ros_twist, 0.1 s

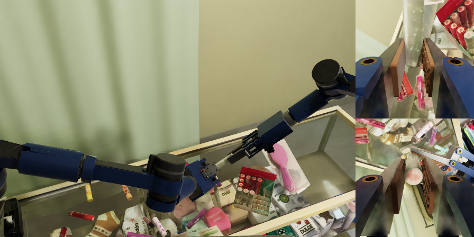R 521 -129 240, -9 74 -66, -92 19 34, 16. L 511 -71 198, 72 -42 -55, -69 -52 -50, 15. Camera -120 30 936, 76 0 -65, -1 -100 -2

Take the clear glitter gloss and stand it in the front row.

right_twist: {linear: {x: 0.000, y: 0.000, z: 0.000}, angular: {x: 0.00, y: 0.00, z: 0.00}}
right_gripper: {position: 0.009}
left_twist: {linear: {x: 0.000, y: 0.000, z: 0.000}, angular: {x: 0.00, y: 0.00, z: 0.00}}
left_gripper: {position: 0.010}
